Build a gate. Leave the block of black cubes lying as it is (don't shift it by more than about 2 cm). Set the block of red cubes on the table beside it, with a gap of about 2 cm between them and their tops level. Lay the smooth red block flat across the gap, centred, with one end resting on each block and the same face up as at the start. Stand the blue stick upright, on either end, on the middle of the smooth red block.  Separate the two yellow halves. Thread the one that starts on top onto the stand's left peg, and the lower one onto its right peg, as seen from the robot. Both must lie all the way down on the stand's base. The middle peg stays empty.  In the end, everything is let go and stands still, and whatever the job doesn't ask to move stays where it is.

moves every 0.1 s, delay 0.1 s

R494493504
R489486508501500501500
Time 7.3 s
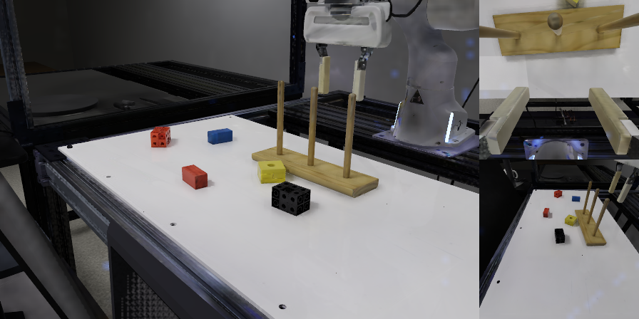C520 R553549486499600498439501579078e640426546

R477488517
R466490525
R459495532
R456502534
R454508533
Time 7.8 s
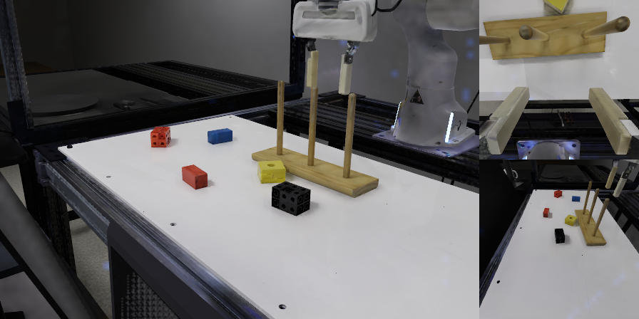C520 R544547493498600497439501580078e638425544

R452512531
R462511523
R461511522
R459511523
R454511527
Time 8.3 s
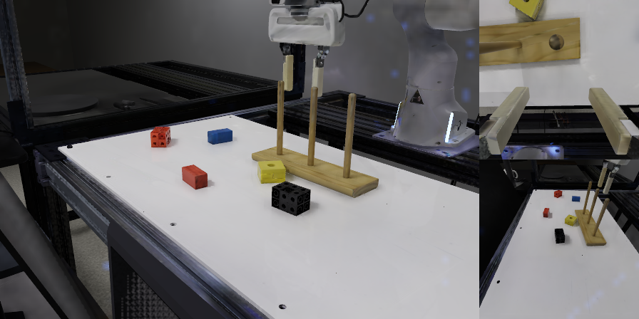C520 R532551501499600498440501580078e627423540

R462509523
R460510524
R458511523
R453512524
R461509520
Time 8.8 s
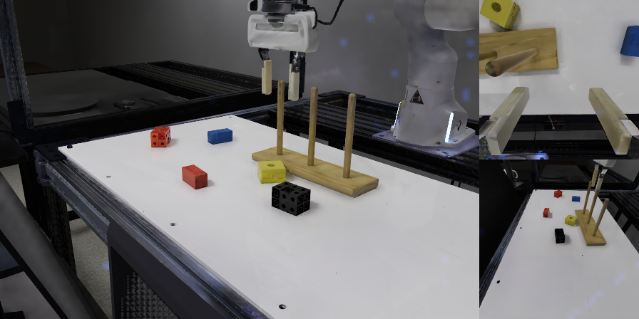C520 R521554508499600498439501580078e617422536

R459511518501503500500
R456512516500507500500
R451512517500510500500
R459510514500508500500
R457512513500509500500
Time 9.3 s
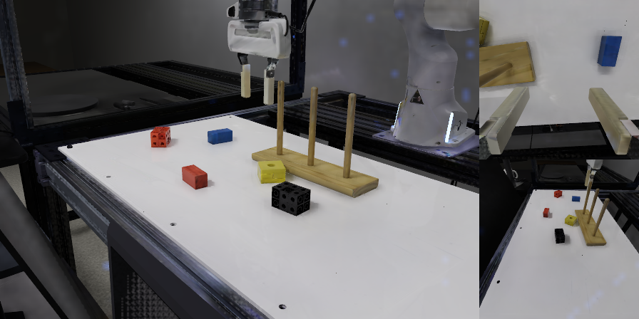C520 R507558515499600500445499584078e603424530

R455512511499511500500
R450513512499514501500
R458510510499512501500
R456512510500513500500
R454512508500514500500
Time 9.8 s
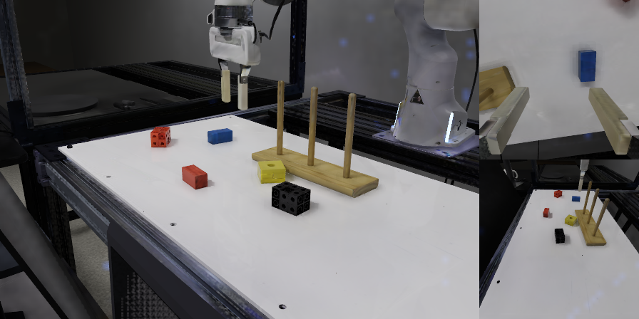C520 R495562519499600500455500589078e591427526

R449512507500516500500
R459510506499513500500
R458511505499514499500
R456511505499515499500
R451511505499517499500
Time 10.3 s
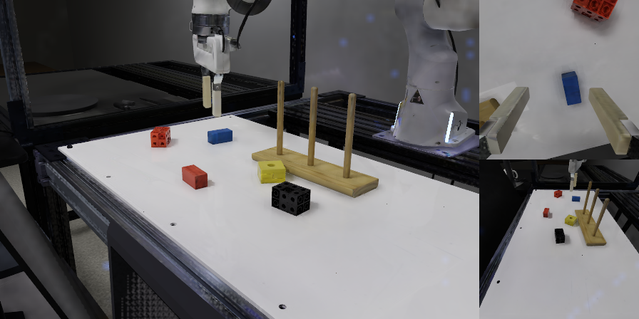C520 R479567521498600501470499595078e578434521

R459508503499513499500
R457510503499513498500
R456511503499514498500
R454510503499515499500
R458509503499514499500
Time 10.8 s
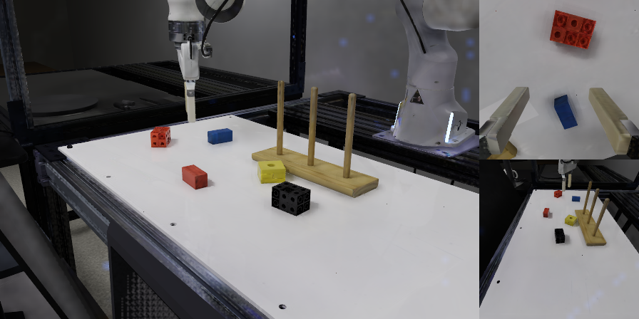C520 R467570523499600501484499599078e569441519

R463508502499512499500
R468507502499510499500
R472505501498509499500
R476503501498508499500
R480502501498507500500
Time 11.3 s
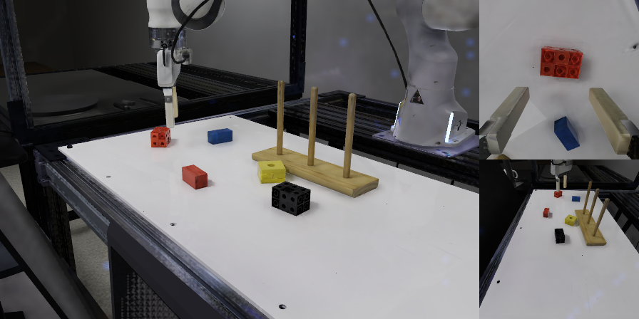C520 R456574524500600502495498600078e560449517

R482501501498506500500
R484500500498506500500
R485500500498506499500
R485500500498506499500
R487500499498505499500
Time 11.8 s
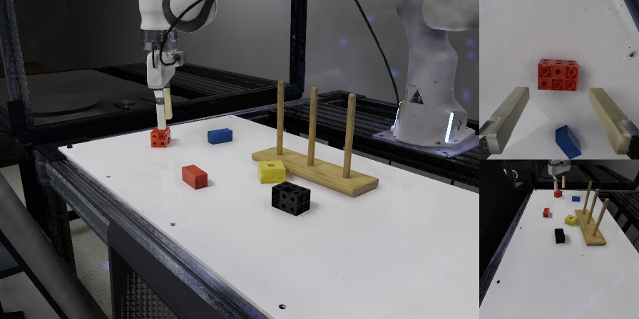C520 R452574524500600502500498600078e557452517

R489500499498504500500
R492499499498503500500
R494498499498503500500
R494498499498503500500
R494497499498503500500
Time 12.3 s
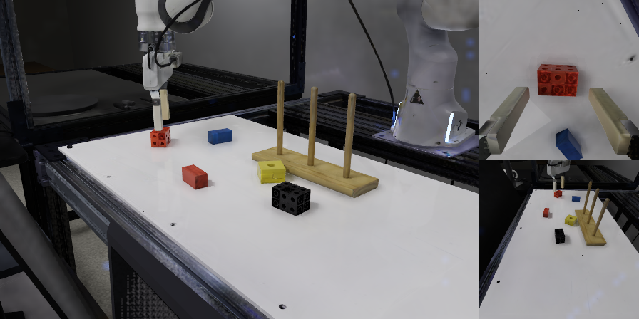C520 R450575524500600501501499600078e556454517

R495498499
R497499500
hold
hold
hold
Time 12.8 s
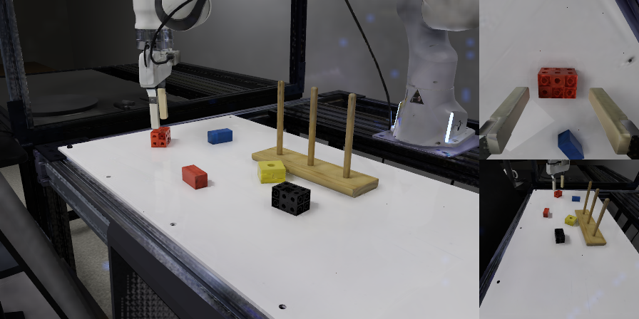C520 R449574524500600500503500600078e555454518

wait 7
R500507500
R500513500
R500518500
R499520501
R497517501
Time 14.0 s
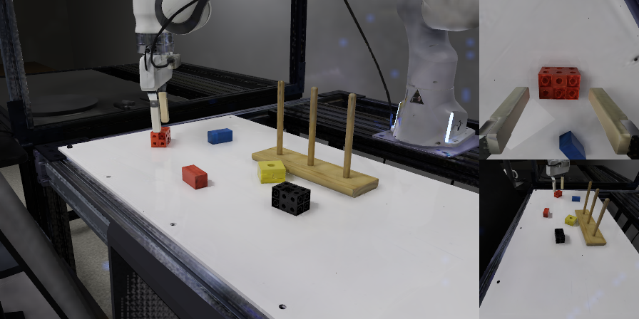C520 R450577524501600500503500600078e555455518

R495515501
R495512501
R494511501
R494511501
R494511501
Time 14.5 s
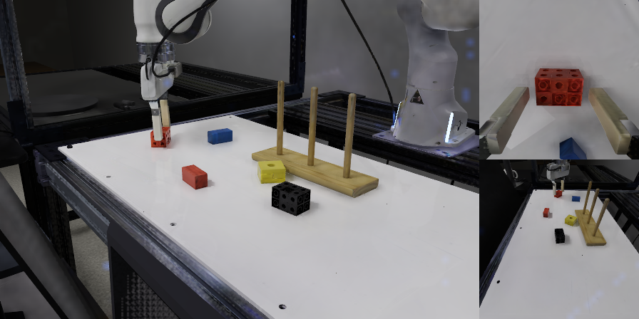C520 R450582524502600500504500600078e553458517

R494509501
R494506501
R494504501
R494502501
R496502501
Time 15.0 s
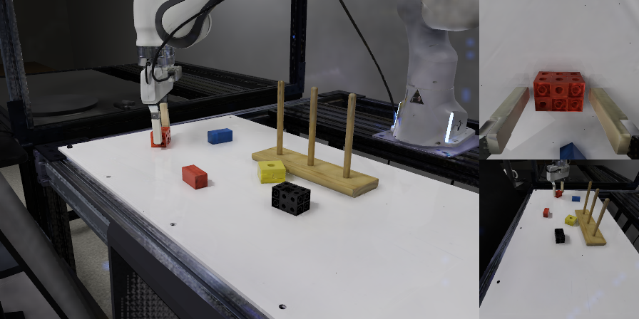C520 R449584524501600500504500600078e552459517

R498502501
R499502501
hold
hold
hold
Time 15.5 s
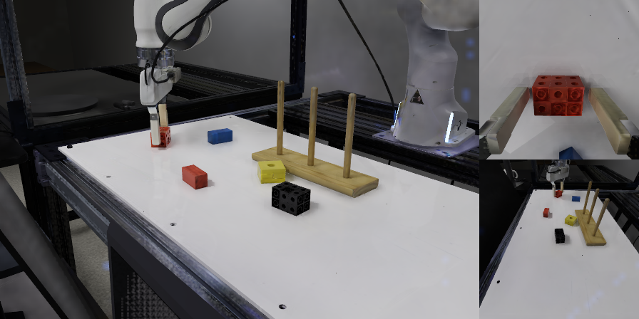C520 R449584524500600500504500600078e552459517

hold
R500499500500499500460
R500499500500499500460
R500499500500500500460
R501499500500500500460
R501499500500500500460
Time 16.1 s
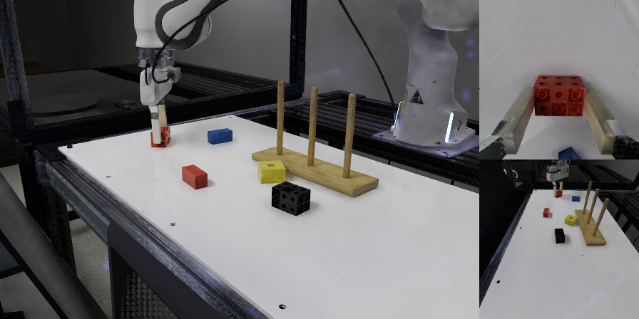C520 R449584524500600500503500600057e552459517

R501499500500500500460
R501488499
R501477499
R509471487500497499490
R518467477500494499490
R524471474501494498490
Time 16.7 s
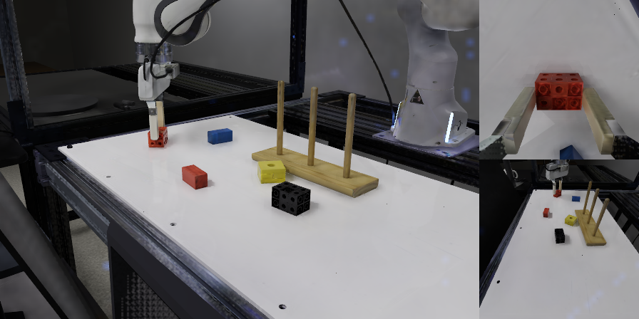C520 R447579522498600499501501600056e554457517

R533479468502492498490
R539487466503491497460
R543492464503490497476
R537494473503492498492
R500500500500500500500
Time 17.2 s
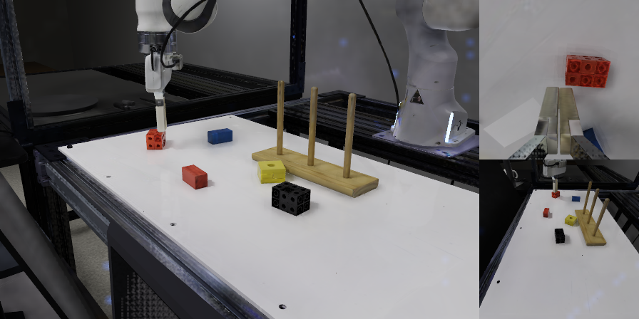C520 R455575507500600497492503600000e558452514

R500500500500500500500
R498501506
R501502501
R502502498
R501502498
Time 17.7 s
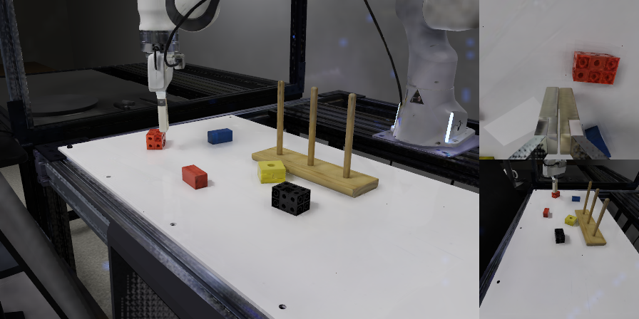C520 R454574507499600497492503600000e559451514

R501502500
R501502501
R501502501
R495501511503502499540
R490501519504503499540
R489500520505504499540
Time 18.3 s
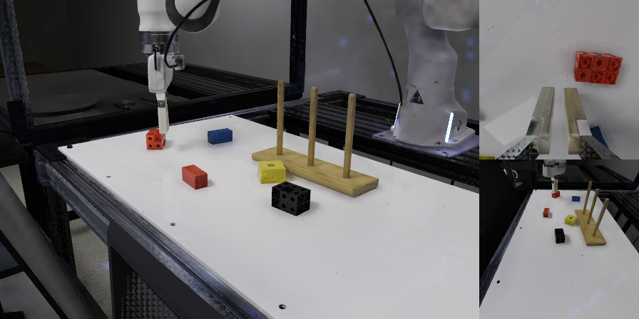C520 R454575507499600497492503600021e559451514

R489500523505504499540
R490500522504504498532
R491499520503504498516
R492498518503504498500
R494498516503504498500
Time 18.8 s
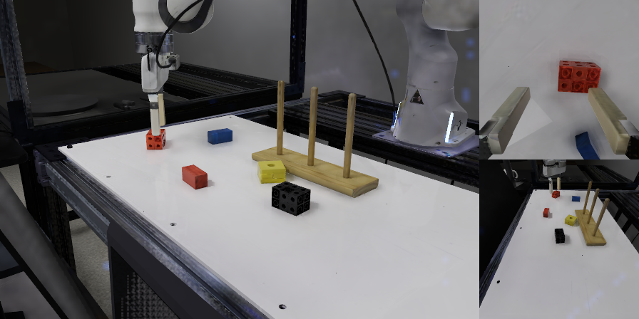C520 R450575513499600498495502600076e557454515

R495498514503504498500
R496498513503503498500
R496498512503503498500
R496498512503503498500
R498499510503503498500
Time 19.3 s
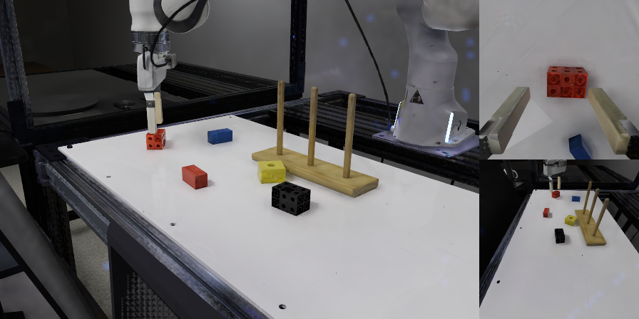C520 R447575517499600498497502600076e555455517

R499499508503503498500
R501499506502502498500
R501498505502502498500
R502498504502502498500
R502497504502502498500
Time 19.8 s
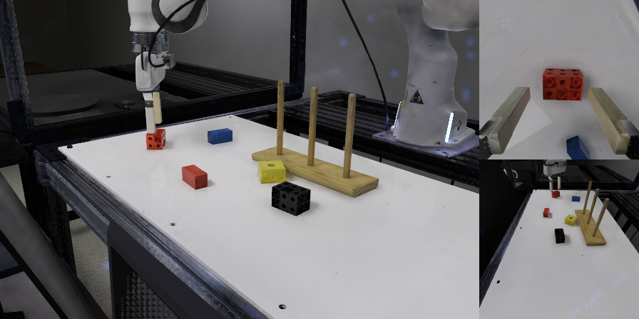C520 R447575518500600499498501600076e554456517

R501498504502502499500
R500499504
R500500502
hold
hold
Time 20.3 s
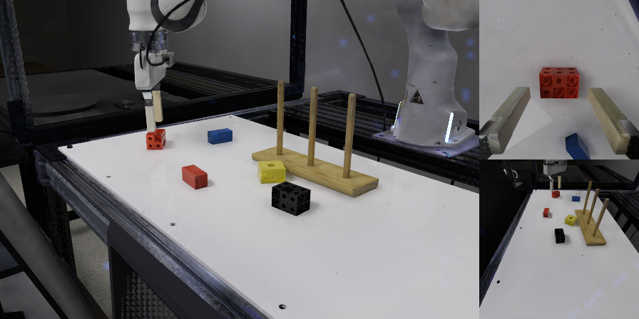C520 R447575519501600500499500600076e554456517

hold
hold
hold
hold
R501507500
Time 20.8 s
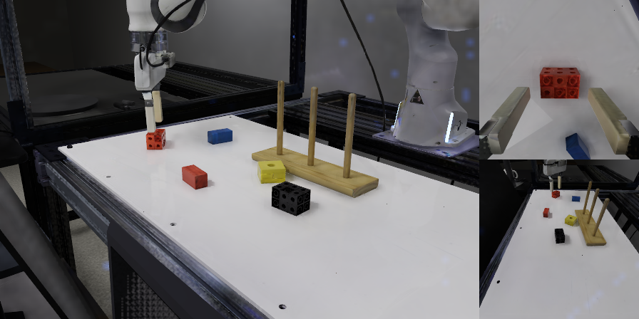C520 R447575519501600500499500600076e554457517

R501514501
R500518501
R499519501
R497516500
R496513499
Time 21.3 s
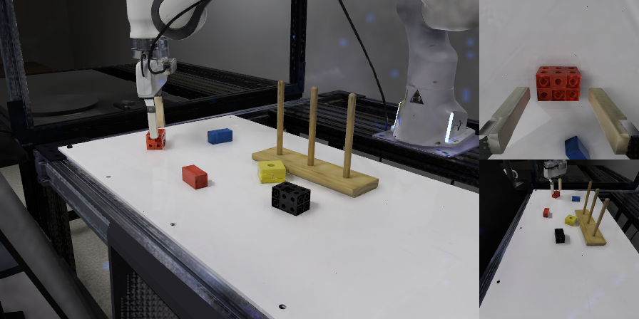C520 R448579520502600501499499600076e553458516

R495511498
R495510497
R495510497
R495510496
R495507496
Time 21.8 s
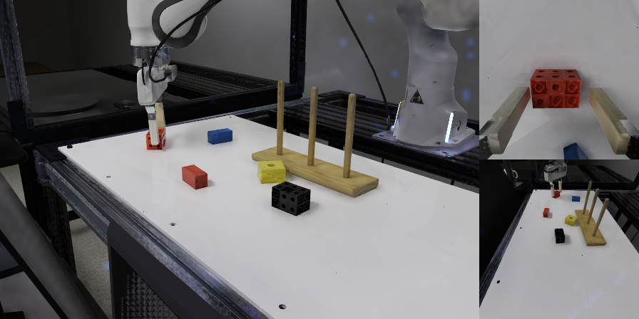C520 R448583520503600502499498600076e552460516

R495505495
R495502495
R495501495498500502500
R497501495
R498501497
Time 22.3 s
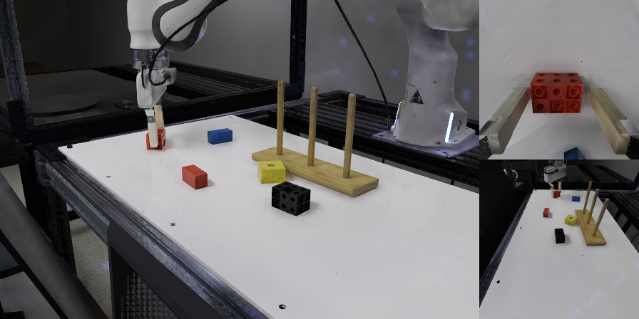C520 R447584520501600502499498600076e551461516

R499501498
hold
hold
hold
hold
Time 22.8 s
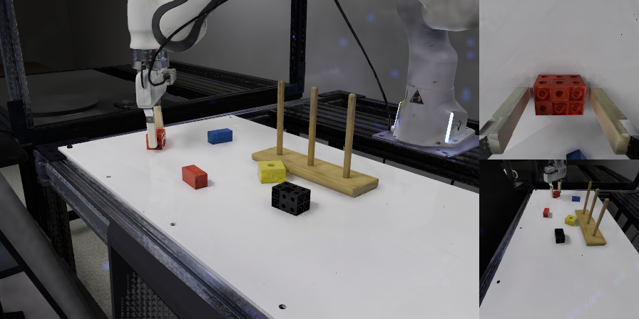C520 R447585519501600501500499600076e551461516

hold
hold
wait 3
R500500501500499500460
R500500501500499500460
R500500501500499500460
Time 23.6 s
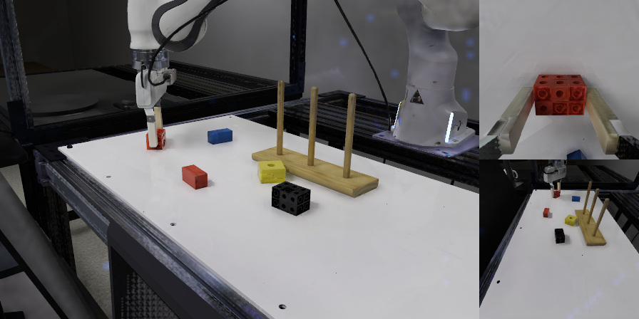C520 R447585519501600501499499600057e551461516

R500500501500500500460
R500500501500500500460
R500500501500500500460
R500489500
R501478499
R509471488500497500490
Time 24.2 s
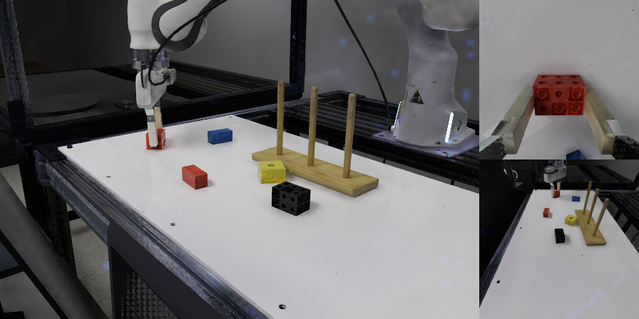C520 R447584519500600501499499600057e552461516

R518467478500495499490
R523471476500494498490
R533479469501493498490
R539486466501491498490
R544490464502490498490
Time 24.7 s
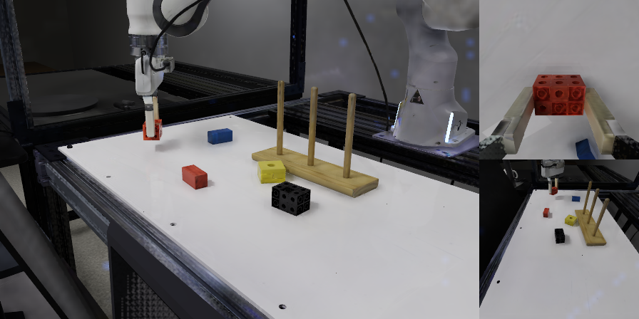C520 R449576509499600498493502600057e556456514

R537492474503492498490
R536493475503492499490
R536493474503492500490
R537493470503491500490
R533493477503492500490
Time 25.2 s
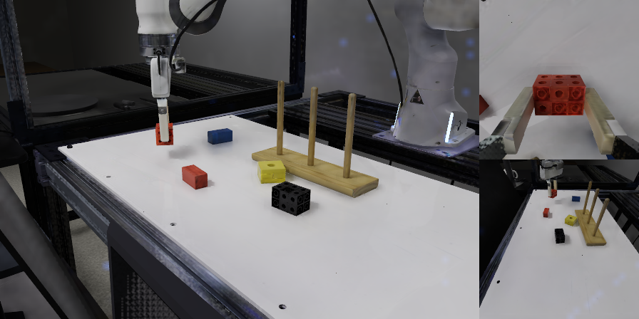C520 R458575496501600498483502598057e561451511

R534493475503492500490
R535493474503491501490
R537493471503490501490
R533493477503492500490
R534493476503492500490
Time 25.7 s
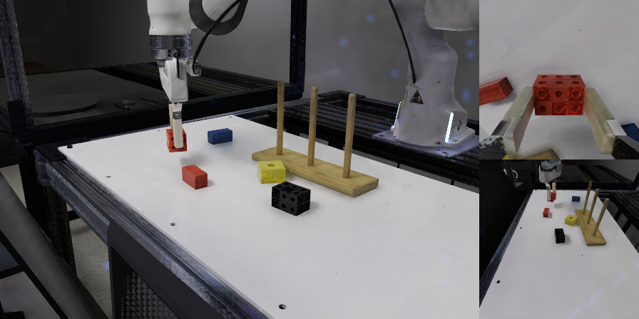C520 R467575483501600498472502596057e566447508

R534493475503492501490
R536493472503491501490
R531494478503493501490
R532493477503493501490
R533493476503493501490
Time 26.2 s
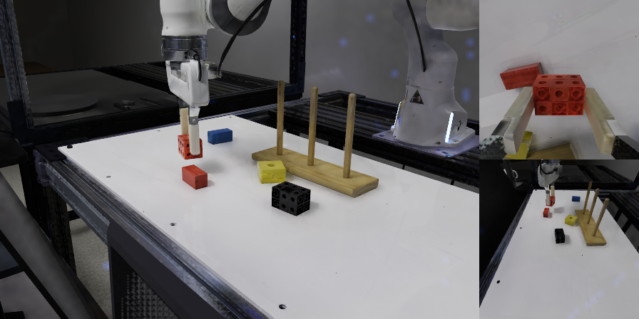C520 R476574471501600498463503593057e570444505

R535493472503492501490
R530494478503494501490
R531494477503494501490
R532494476504493501490
R534494472504492502490
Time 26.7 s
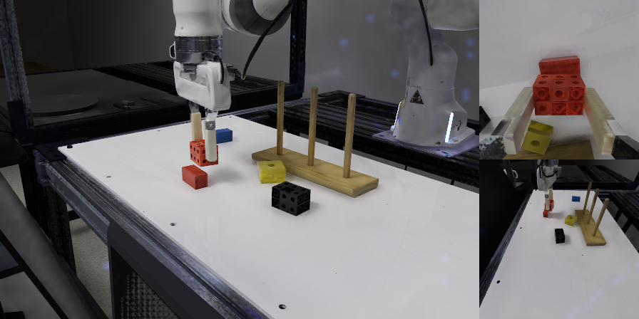C520 R484574459502600498453503588057e573443502

R530494479503495502490
R531493477503495502490
R531493477503494501490
R533493473503493501490
R528494480503495502490
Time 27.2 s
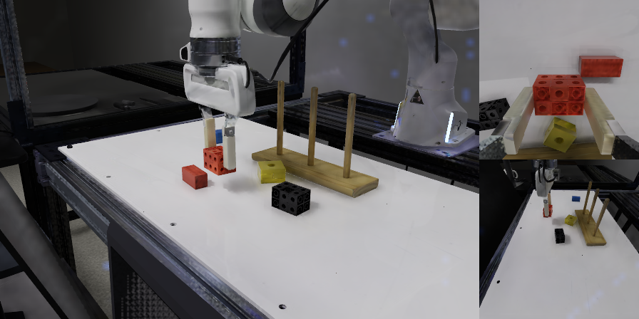C520 R493573446502600498444503583057e576442500

R530495479503494502490
R531495478503494502490
R533495474503493502490
R528495480503495502490
R528498479503494502490
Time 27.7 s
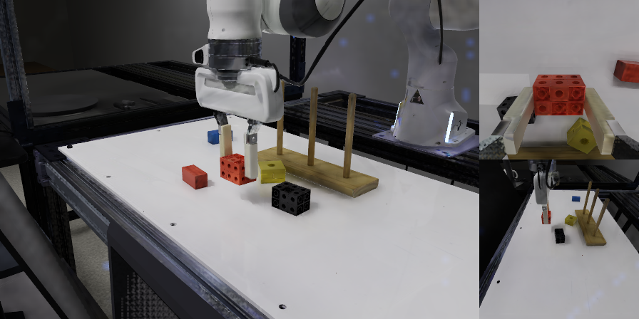C520 R502573434502600498437503577057e579442497

R525500479503494502490
R524502479503494502490
R521503481503495502490
R515503487503497503490
R510508492503498503490
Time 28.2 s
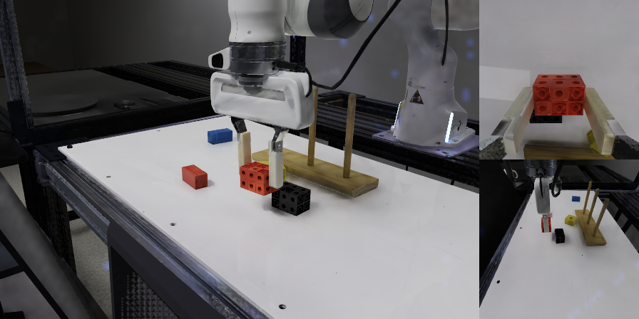C520 R511573425503600498430503571057e581442494

R507512495503499503490
R505514497503499502490
R505514497503499502490
R504512497503499502490
R504510496503499502490
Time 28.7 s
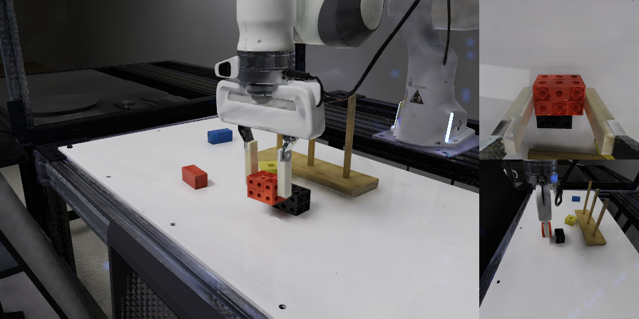C520 R513576423502600498429503570057e581443493

R503509496503499503490
R503509495503498503490
R502507497503499503490
R501505498503500502490
R500503499503500502490
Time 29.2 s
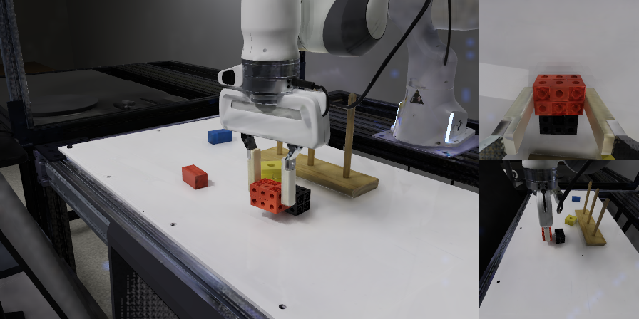C520 R514579421502600498427503568057e580445491

R500502500503500502490
R500501501503500502490
R501502501503501502490
R501502501
hold
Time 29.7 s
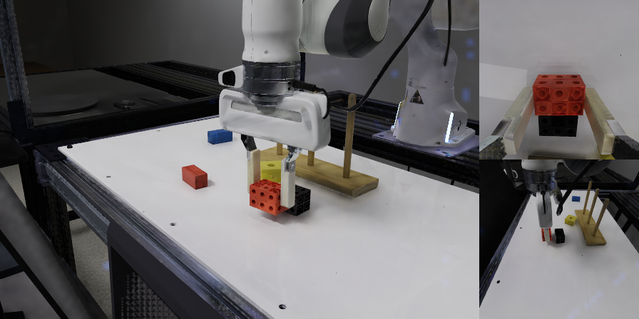C520 R514580421501600500427501569057e580445491

hold
hold
hold
hold
hold
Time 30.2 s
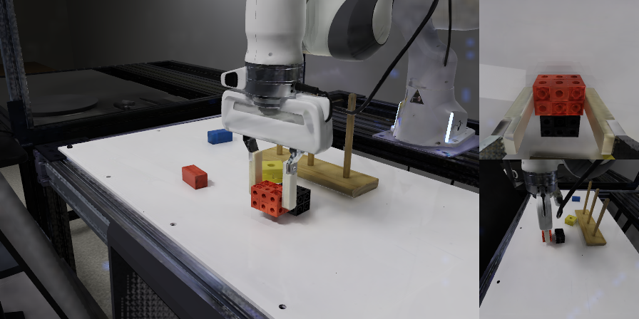C520 R514580421500600500428500569057e580445490

R499504501
R499507501
R499510501501500499490
R499511501
R498510500
R498510500
R498509500
